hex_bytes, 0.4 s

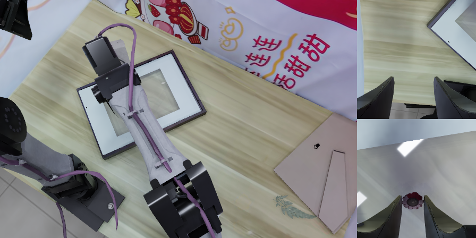R -143 656 284, -14 88 45, 96 0 29, 23. L -325 429 336, 15 93 33, 92 -1 -40, 42. Camera 699, 0 95 31, 100 0 0

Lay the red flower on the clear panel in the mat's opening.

7C67FF87280480B804FFF800800800800800800830
